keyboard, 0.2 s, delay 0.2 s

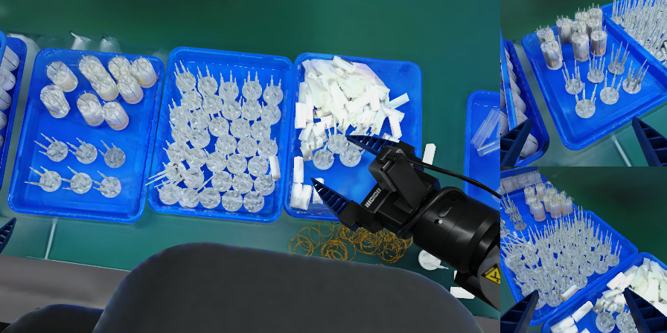R 131 729 170, -66 50 56, 65 0 76, 82. L -425 792 109, 46 53 72, 84 0 -54, 96. Camera 931, 0 98 22, 100 0 0

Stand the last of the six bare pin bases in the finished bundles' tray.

L> a1 w1
